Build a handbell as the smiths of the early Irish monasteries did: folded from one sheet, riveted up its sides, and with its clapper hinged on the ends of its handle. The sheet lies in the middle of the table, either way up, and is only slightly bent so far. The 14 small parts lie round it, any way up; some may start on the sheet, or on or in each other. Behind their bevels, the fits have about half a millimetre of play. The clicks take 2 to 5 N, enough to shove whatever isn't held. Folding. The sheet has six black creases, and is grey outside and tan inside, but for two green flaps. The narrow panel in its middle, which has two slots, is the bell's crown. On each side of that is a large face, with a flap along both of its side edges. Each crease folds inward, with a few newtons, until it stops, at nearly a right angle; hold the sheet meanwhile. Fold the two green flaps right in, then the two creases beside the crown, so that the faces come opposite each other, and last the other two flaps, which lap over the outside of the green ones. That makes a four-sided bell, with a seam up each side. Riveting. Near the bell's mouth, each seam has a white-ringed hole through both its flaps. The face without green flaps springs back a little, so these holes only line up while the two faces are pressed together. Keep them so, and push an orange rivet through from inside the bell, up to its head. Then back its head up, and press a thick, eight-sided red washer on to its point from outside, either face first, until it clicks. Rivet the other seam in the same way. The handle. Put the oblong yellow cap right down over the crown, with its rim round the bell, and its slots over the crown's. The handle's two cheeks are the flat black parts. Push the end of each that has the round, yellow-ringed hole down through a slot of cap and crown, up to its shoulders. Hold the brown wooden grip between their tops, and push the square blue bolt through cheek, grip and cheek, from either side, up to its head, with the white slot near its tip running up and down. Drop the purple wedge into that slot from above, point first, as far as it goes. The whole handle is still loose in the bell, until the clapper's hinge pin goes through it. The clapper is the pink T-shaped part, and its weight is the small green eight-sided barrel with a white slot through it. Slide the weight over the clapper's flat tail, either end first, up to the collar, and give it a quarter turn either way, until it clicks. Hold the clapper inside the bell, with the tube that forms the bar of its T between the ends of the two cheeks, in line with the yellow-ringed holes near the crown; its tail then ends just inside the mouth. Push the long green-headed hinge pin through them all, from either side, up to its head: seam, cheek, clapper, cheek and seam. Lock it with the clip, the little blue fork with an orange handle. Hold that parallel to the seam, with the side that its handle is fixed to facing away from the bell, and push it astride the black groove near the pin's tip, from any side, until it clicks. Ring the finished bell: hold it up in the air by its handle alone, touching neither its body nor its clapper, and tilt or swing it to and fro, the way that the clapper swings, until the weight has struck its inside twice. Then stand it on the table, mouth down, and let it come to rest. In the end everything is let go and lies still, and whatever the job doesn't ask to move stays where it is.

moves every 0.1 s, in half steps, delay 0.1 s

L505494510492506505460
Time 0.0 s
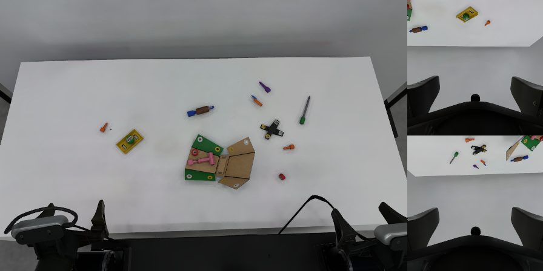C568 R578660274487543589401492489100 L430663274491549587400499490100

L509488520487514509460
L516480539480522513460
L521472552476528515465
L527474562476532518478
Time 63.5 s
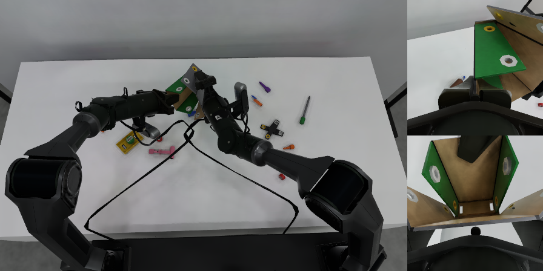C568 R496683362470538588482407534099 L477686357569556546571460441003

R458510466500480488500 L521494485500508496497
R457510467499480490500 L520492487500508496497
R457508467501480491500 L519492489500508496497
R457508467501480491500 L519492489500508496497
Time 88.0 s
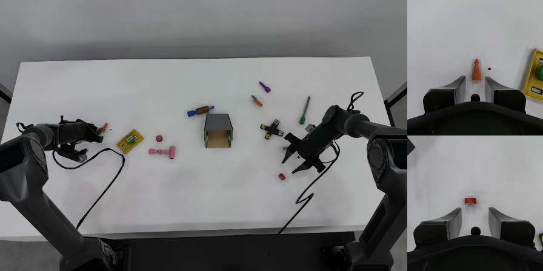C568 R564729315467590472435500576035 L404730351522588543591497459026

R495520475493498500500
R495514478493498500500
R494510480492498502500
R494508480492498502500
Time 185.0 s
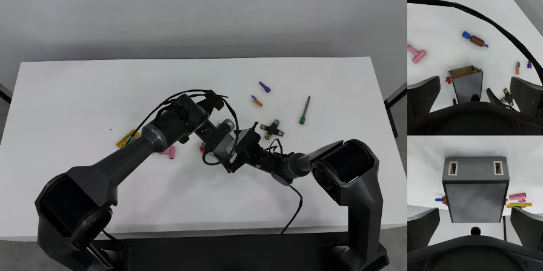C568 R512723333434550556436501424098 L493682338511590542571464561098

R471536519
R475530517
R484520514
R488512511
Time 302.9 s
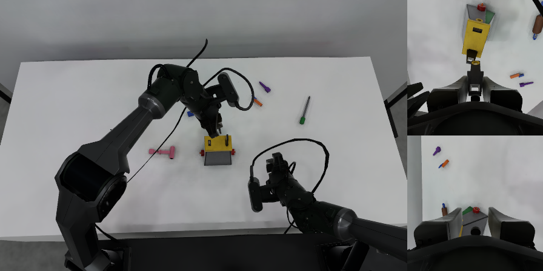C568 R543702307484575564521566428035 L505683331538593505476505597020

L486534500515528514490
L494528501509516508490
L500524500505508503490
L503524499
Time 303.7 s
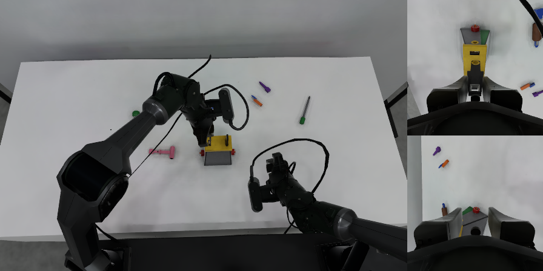C568 R543702307484575564521566428035 L500692329529596502492500600020

L504518500
L505514503
L508508505
L508502505
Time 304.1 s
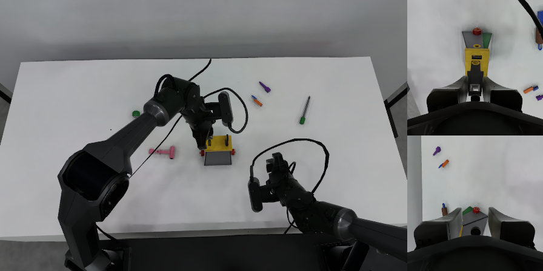C568 R543702307484575564521566428035 L499694329528596501493500600020

L508502505
L508502505
L508500505
L507500504
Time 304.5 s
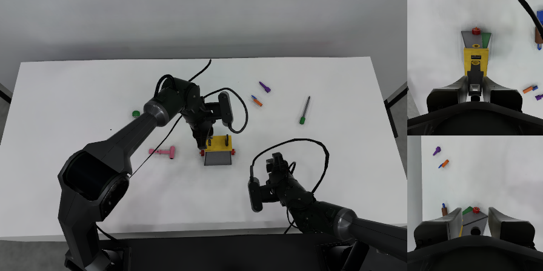C568 R543702307484575564521566428035 L499695329528596502493500600020

L506502502
hold
hold
hold
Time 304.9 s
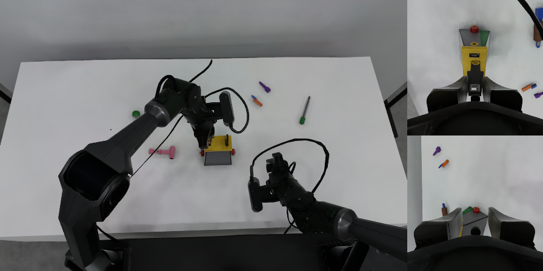C568 R543702307484575564521566428035 L500695329529596503493499600020

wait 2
L498500499498502503490
L498498496
L498498496498502506490
L497494498498502506490
L496494500498502506490
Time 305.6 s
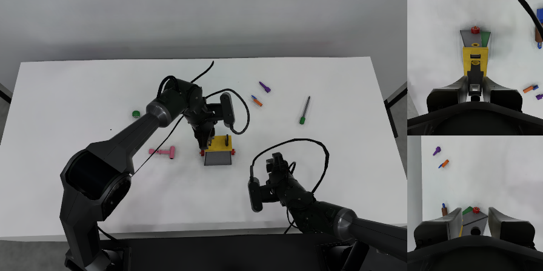C568 R543702307484575564521566428035 L500696329527596502494499600020

L497494501
L499502502
L499510502
L499512502
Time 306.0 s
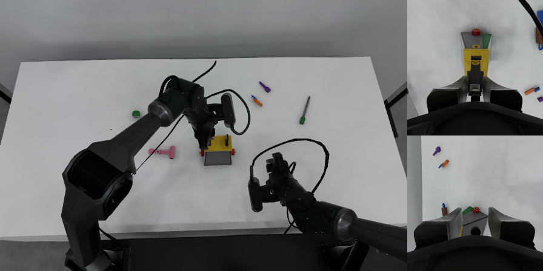C568 R543702307484575564521566428035 L500696329526597502495500600020

L499512502
L499510502
L499510502
L499510502
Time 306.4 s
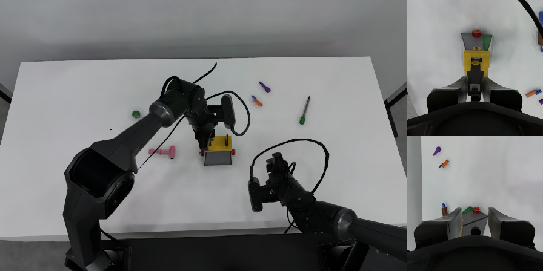C568 R543702307484575564521566428035 L500698329525597501494500600020

L499510502
L498512503
L496514502
L496516502
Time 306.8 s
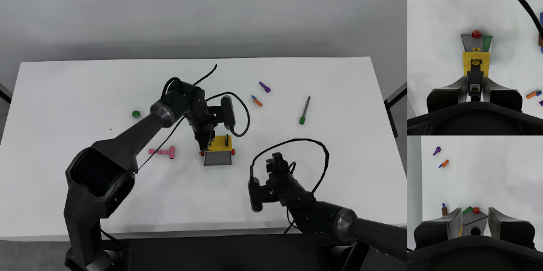C568 R543702307484575564521566428035 L500699329525597501494500600020

L496518502
L496516502
L497510501
L497506501
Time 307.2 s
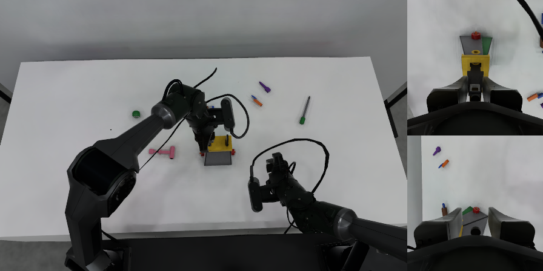C568 R543702307484575564521566428035 L500702329525597502494500600020

hold
hold
L497512501
L498522503
L499530502
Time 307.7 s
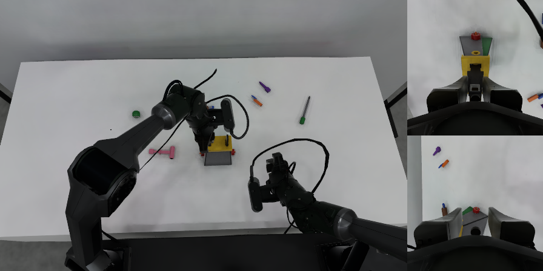C568 R543702307484575564521566428035 L500703329525597502495500600020

L499532502
L499522502501498498514
L498510503501498498509
L499504502501498498506
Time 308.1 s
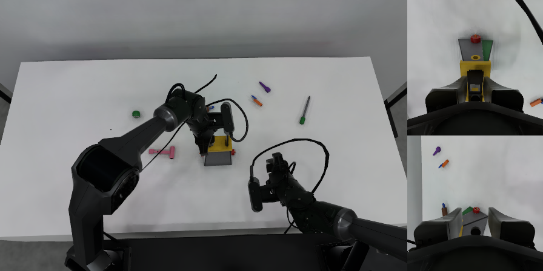C568 R543702307484575564521566428035 L500708329525597502495499600030

hold
hold
hold
hold
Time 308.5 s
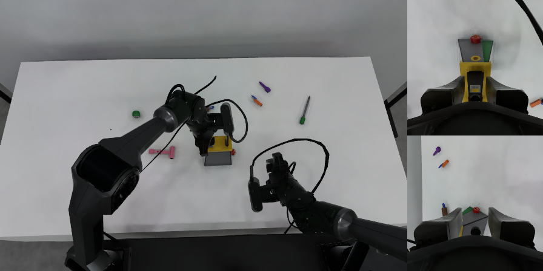C568 R543702307484575564521566428035 L500708329525597502494499600029

hold
L494484501
L490468501
L488458500
L488450500
L493460503498492499500
L497472508495484497500
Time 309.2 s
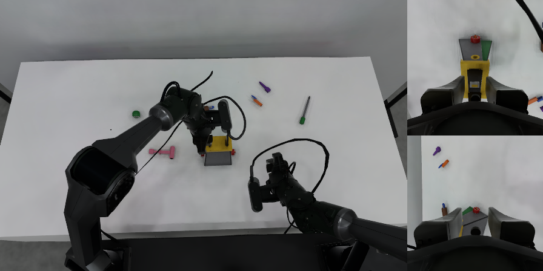C568 R543702307484575564521566428035 L498704329526597502493499600029

L499480513491470496500
L499482516489460495500
L498484518487454494500
L498488518485452493500
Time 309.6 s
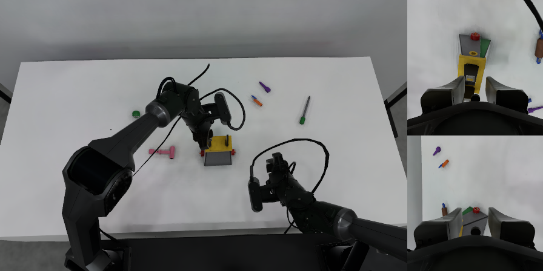C568 R543702307484575564521566428035 L498701331528596503478503597029

L498488518485452493500
L498488518484452495500
L498488518483454494500
L498488518483454494500
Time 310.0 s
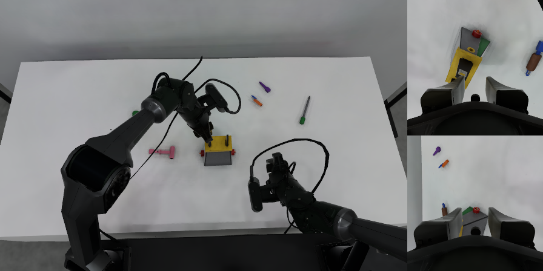C568 R543702307484575564521566428035 L498700334530595504453511587029

L498488518484454492500
L498488518484452492500
L498488518484452492500
L500488519484452492500
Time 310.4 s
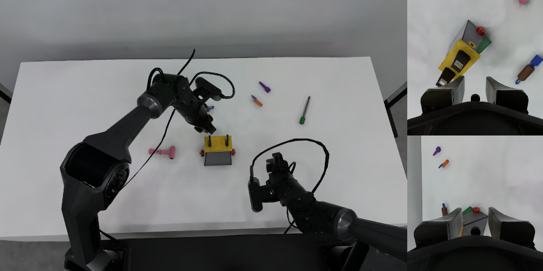C568 R543702307484575564521566428035 L497698336533594505430521568029

L499488521483454494500
L497488519481454493500
L495490518481454493500
L495490518482454491500
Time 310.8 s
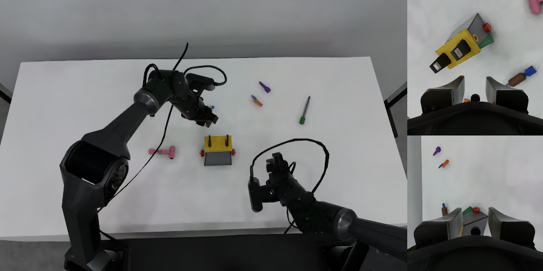C568 R543702307484575564521566428035 L497697339535593505416529545029

L497492519482454491500
L496492521482454491500
L496494521482454491500
L496496521482454491500
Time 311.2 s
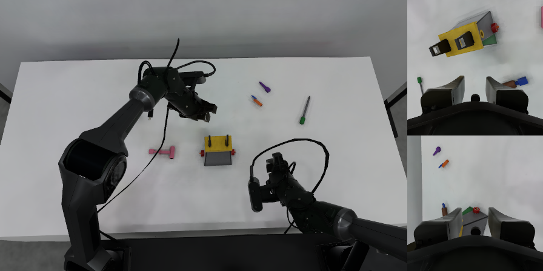C568 R543702307484575564521566428035 L496697342537593505409536522029

L495498523480456490500
L495498526482456491500
L494500525482454491500
L494500525482454491500
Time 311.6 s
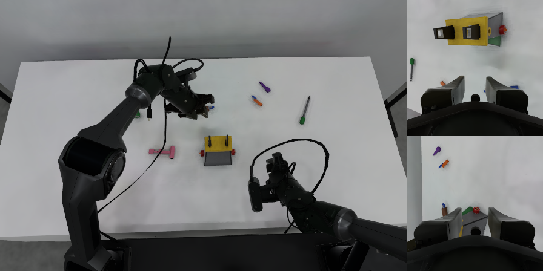C568 R543702307484575564521566428035 L496698344540591505409540495029

L493502526483454489500
L492506528483454489500
L492508528483454489500
L490512527480454490500
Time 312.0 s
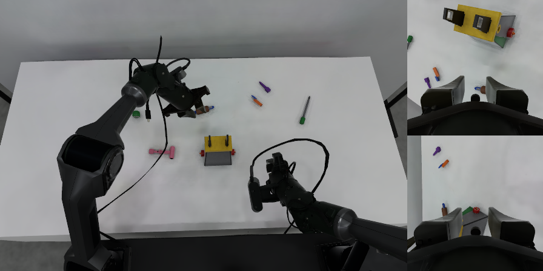C568 R543702307484575564521566428035 L494699348543590506415543468029

L489514524480456490500
L489516524480456490500
L487516525480456490500
L487518525480454490500
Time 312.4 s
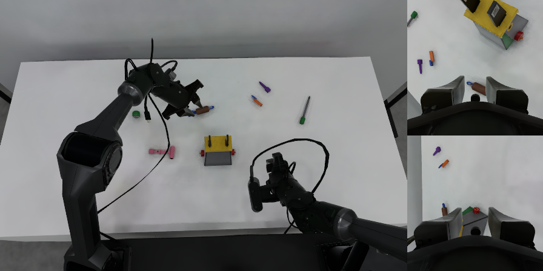C568 R543702307484575564521566428035 L493701352546588507429542443029

L486520522479454491500
L484524521479454491500
L483526520478456490500
L481530519478456490500
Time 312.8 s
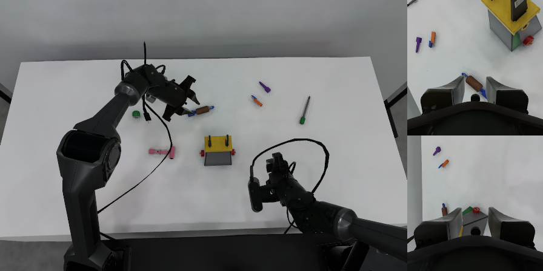C568 R543702307484575564521566428035 L490704356548587510448537423029

L479530518478456490500
L479530518478456490500
L479530518479454489500
L479530518479454489500
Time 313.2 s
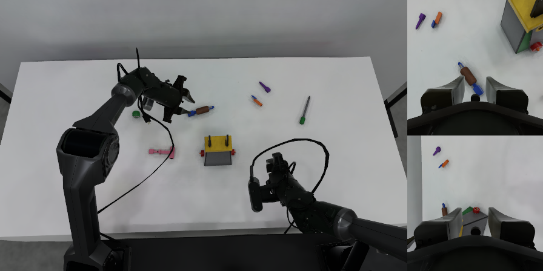C568 R543702307484575564521566428035 L487709359550586511471529409029

L479532518479456489500
L479534518478456490500
L479536518478456490500
L479538518478456490500
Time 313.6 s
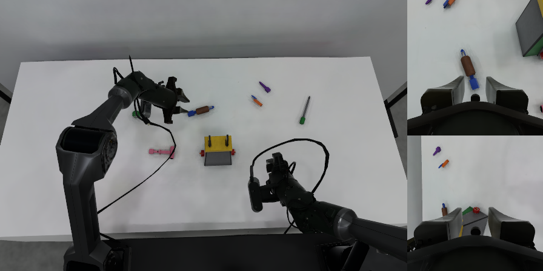C568 R543702307484575564521566428035 L483714363551585514496519402029

L480544516480456490500
L482544517480460490500
L490536512485470493500
L499532509491482496500
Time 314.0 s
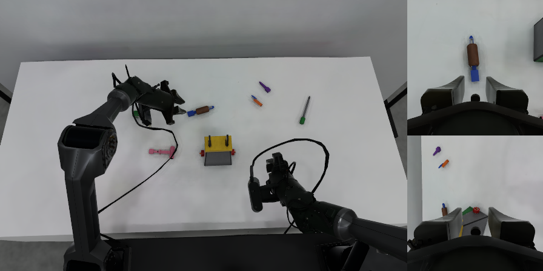C568 R543702307484575564521566428035 L480721365552584517520508402029

L506524509497490498500
L510522506498494499500
L513518506
L515514507
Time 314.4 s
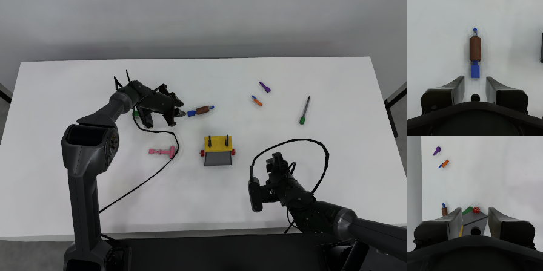C568 R543702307484575564521566428035 L479727366551584518526505404029

L515512507
L516510508501498498500
L516510508
L515504507
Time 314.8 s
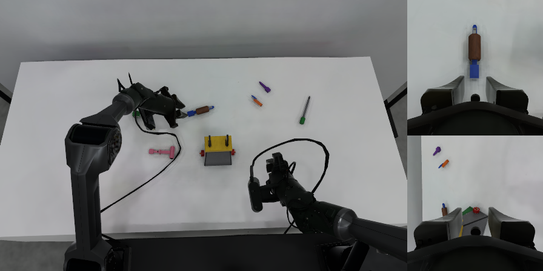C568 R543702307484575564521566428035 L480729366551584518528504404029

L512498508
L510494506
L508494505
L508494505
L508494505
L507494504
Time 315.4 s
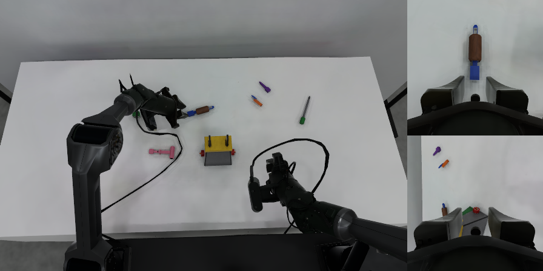C568 R543702307484575564521566428035 L481730367551584519528504404029

L505496503
hold
hold
hold
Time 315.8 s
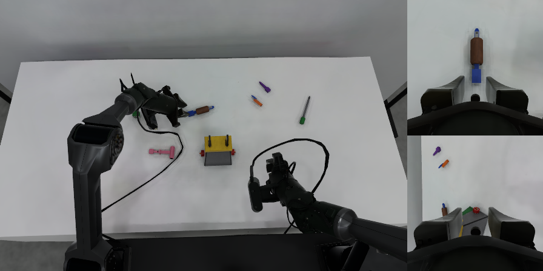C568 R543702307484575564521566428035 L482729368551584519528505404029

hold
R489510491488500504500 L508522503498502499500
R480522480478498508500 L515542507497502498500
R451526469468494517500 L516546505
R429522466461492527500 L518538502
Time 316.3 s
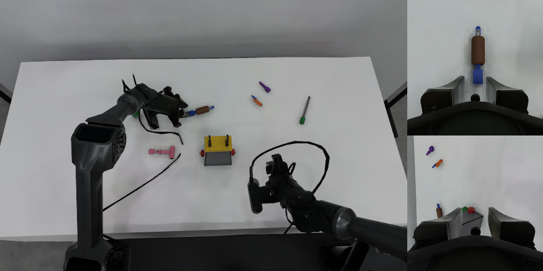C568 R542704305484579559521561424035 L483734368552584518528504404029

R410506478467490536500 L513524501
R402492489475492543500 L508514505
R422486500487496535500 L505508503
R426472519496498536500 L502506501
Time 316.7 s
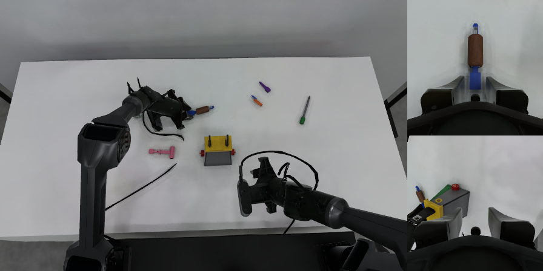C568 R528706299466585541514548413035 L485737369553583517527503404029

R425462532501500539500 L501506498
R430460536503500535500 L501508498
R437454550511506535500 L501506498
R443448563513510535500 L501506498
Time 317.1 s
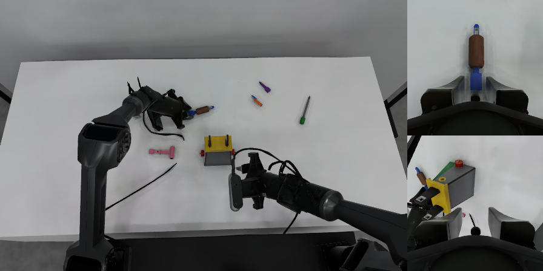C568 R519703303453579541506548413035 L485737369553583517527503404029

R450446567517512532500 L499506497
R460442577521516530500 L499506497500502500470
R472440584523520527500 L499506497500502500470
R480442587525522523500 L498506499500500500485
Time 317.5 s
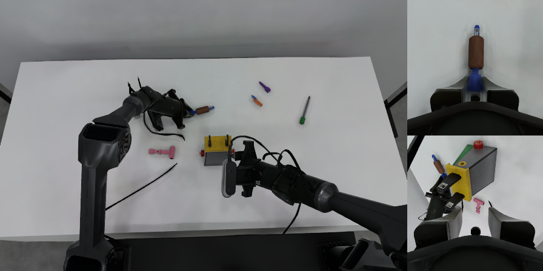C568 R513697311446570548495554416035 L486737369553583517527503404015

R495444592526528519500 L497506498500500500485
R511446597526532515500 L497504498500500500485
R519452593524530511500 L497504498
R532458592523532505500 L497504498
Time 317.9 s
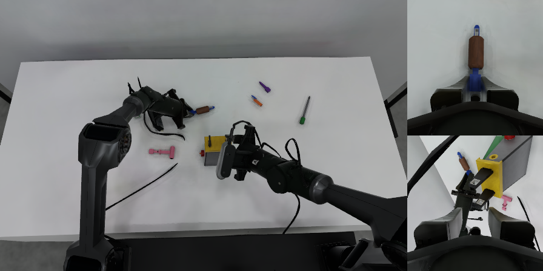C568 R512691324448559561479561423035 L486737369553583518526504404015

R542464594521536501500 L497504498
R544468583520534499500 L497504498
R540482583516530498500 L497490498
R532494583514528497500 L497478498
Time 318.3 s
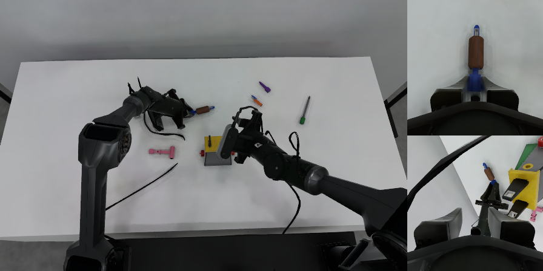C568 R516689336458554573468567433035 L486737369553583518526504404015

R522494562511520498500 L498466496
R516488539507512500500 L498456496
R512484522506508502500 L506434499504506500490
R510482518506506502500 L516414501509512497490
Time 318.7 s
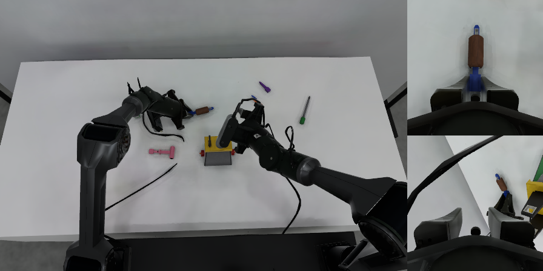C568 R519690343465552578464569437035 L485736368552584517527503404015

R508482517506504502500 L533406497518522495490
R508482517506504502500 L547408490523532494490
R507486514504504500500 L556414484528538494490
R505490508 L561416480529540492490
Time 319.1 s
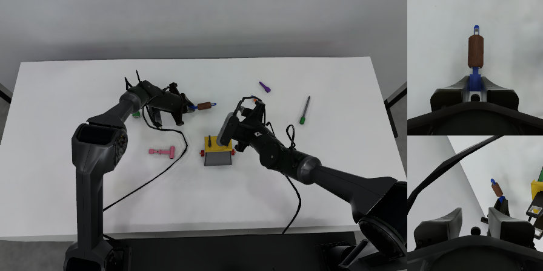C568 R519689344466551579463570438035 L488726368554582519517512402015

R502494504 L561416480531540492490
L558414480531540492490
L556414479531538492490
L555414478533538490490
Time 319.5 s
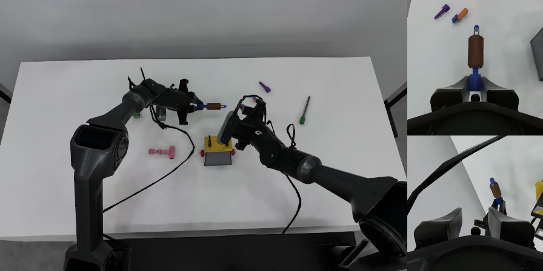C568 R520688345467551579463570439035 L496717365560577520497527404015

L556414476534536491490
L555416474534536491490
L555414474536536492490
L549418475534534491490
